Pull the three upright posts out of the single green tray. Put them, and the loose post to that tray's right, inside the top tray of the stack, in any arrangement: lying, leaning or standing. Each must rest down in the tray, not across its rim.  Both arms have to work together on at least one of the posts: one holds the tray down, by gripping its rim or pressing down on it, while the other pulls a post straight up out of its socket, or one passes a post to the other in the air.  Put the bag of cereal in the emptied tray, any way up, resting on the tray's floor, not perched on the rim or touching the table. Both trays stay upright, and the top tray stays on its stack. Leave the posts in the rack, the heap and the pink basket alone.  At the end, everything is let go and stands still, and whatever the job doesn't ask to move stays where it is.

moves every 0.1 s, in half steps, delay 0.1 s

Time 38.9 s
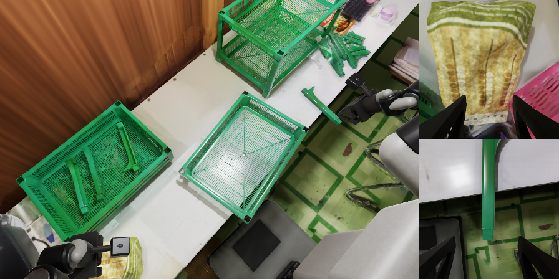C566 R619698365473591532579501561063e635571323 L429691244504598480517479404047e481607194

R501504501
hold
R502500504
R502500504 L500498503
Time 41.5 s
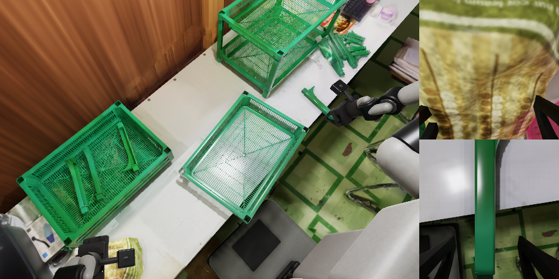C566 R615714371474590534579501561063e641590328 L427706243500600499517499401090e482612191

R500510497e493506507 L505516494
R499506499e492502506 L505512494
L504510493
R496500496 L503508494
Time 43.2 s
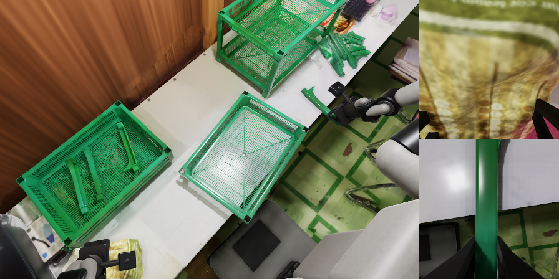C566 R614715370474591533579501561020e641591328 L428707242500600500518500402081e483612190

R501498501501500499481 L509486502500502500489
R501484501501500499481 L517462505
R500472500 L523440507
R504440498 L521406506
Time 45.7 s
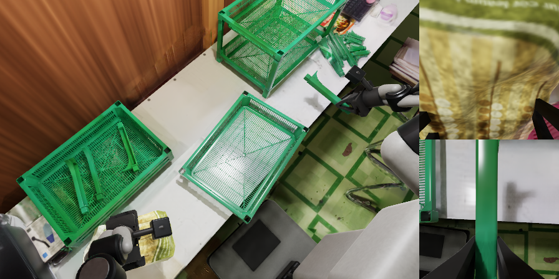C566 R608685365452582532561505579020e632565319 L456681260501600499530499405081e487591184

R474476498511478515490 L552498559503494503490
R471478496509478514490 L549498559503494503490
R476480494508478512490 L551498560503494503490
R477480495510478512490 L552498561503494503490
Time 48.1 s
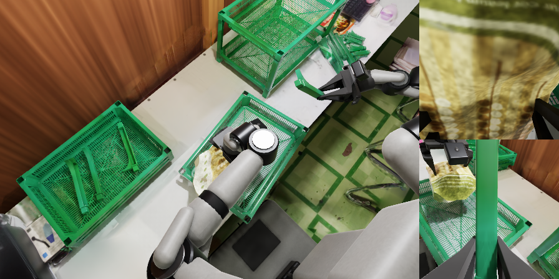C566 R578661357407532483477484596020e642580323 L520687320501600499565499424081e491621248

R477482493510478512490 L549516550504496501490
R477482490509478514490 L543528545504498501490
R480484492509480514490 L530544530
R481486494506484511490 L521546522
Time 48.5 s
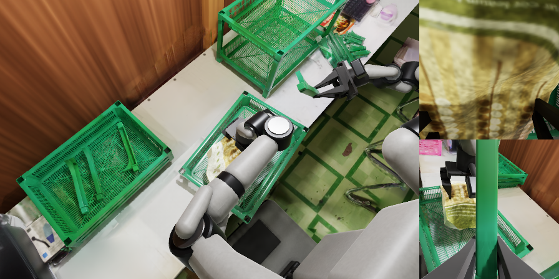C566 R573657355408524470464475590020e644585324 L528694327501600499567498426081e498626256

R487488496506486508490 L515540519
R493492499503492506490 L509520514
R494494500504494504490 L506514514
R493494499504494504490 L502516513
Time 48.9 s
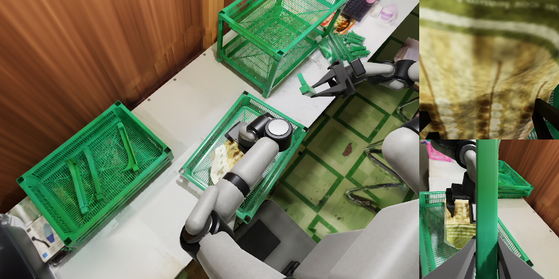C566 R572655354409522465460472587020e644588325 L530699328501600498567498426081e501631257

R493494499504494504490 L502518513
R496496499502494504490 L502516510
R496496499503494503490 L502510513
R496496502 L502506513
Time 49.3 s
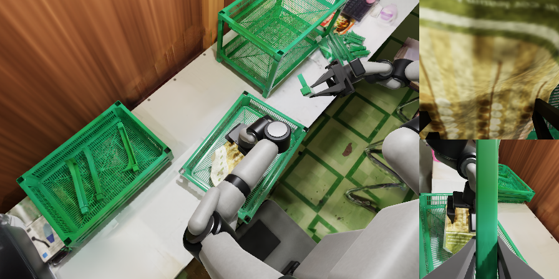C566 R571654354410520462457470585020e645589325 L530703328501600498567498426081e502633257

R496496502503496503490 L502506513e503498506
R494496500503496503490 L500506511e503498506
R494496500503496503490 L503508508
L502500513
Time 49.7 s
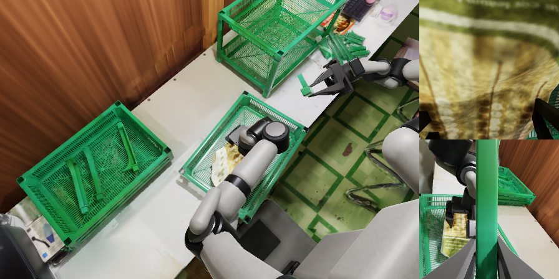C566 R570654354410519460456468584020e645590325 L530706328501600498567498426081e502633258

L502498510
L502496510
L502496510
L502496510
L502496510
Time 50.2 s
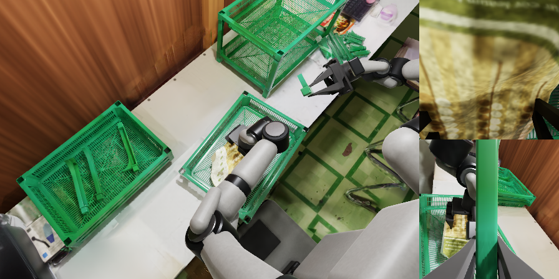C566 R570653354411519460455468584020e645590325 L530706329501600499567499426081e503633258

L502496507
L500498506
hold
hold
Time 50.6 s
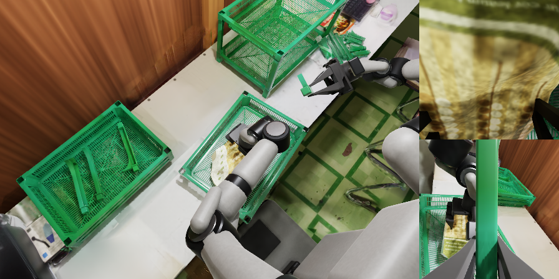C566 R570653354411519460455468583020e645590325 L531705329500600500567500425081e503633258

L499500501500500500514
L497500500500500500510
L499500499494498495508
L500502500490500491500
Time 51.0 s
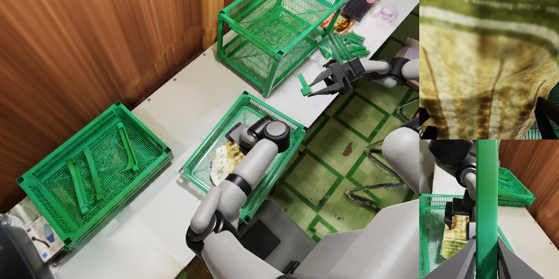C566 R570653354411519460455468583020e645590325 L530706330502600499566498425089e503633259

L501502496481500482500
L503500494475500477500
L500486497479498481500
L500474500485498489500
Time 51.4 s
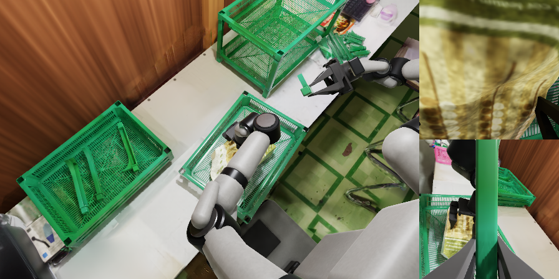C566 R570653354411519460455468583020e645590325 L530706329512598487566482427090e503630261

L499464504491500492500
L498456509495500493500
L497470506e496466510
L501488499e499478507
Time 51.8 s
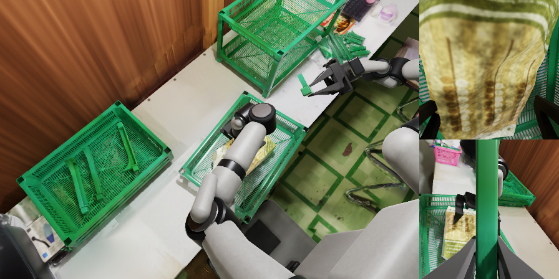C566 R570653354411519460455468583020e645590325 L530699331517597483565476428090e503625263

L497498497
L498500496
L498502496
L498502496
hold
L500496497
L500492497
L501464499
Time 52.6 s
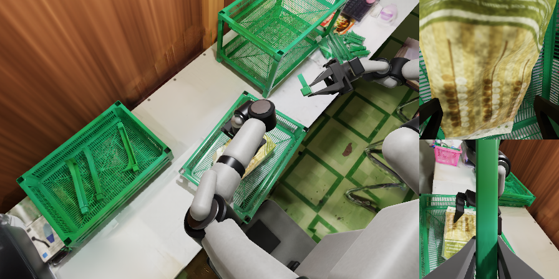C566 R570653354411519460455468583020e645590325 L530698331516597483565477428090e502622264

L501440499
L493424499e483438501
L486424498500496497500e480436495
L479440500503494500500
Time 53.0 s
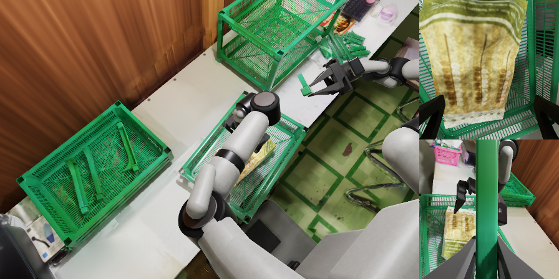C566 R570653354411519460455468583020e645590325 L529684330518597483564475428090e499614262

R492502500503500500490 L467454494505490494500
R483504501507500501490 L456462486505486488500
R460508502514500502490 L437466483507480487500
R443514500520502499490 L434472480508480486500e457488444
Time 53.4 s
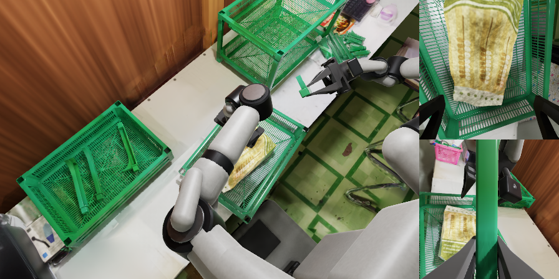C566 R565655354411522460455460580020e645593326 L520676329526596490569475433090e493610256

R432514497524502500490 L440476480508480483500e462492444
R428514496526500502490 L433476482508480486500
R424512500526502502490 L434470486509480487500
R422510499526502502490 L440476480508482486500
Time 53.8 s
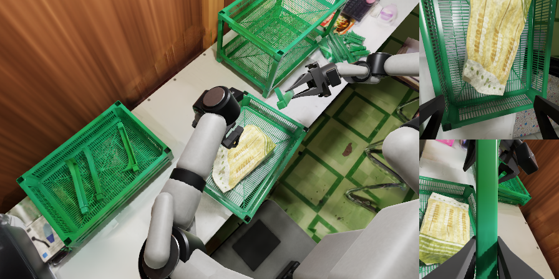C566 R553658354411529465455449573020e645598327 L509670327535594499575472440090e487609246

R423510498527500503490 L441480478509482484500
R425510499527502503490 L440478480509482484500
R425510496526502505490 L440478480508482486500
R423508492527500503490 L441478481506482484500
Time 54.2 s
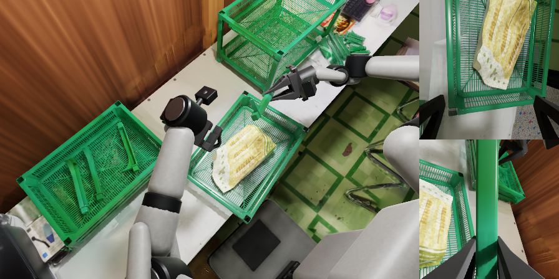C566 R539662354411535471455435561020e645608327 L496665324543590510579468447090e482610237

R422506491529500504490 L443476480508482483500
R423502486529500504490 L443476480508482483500
R423502484529502504490 L441478478508482483500
R423500484529502504490e474582490 L443478480508484483500e492492468
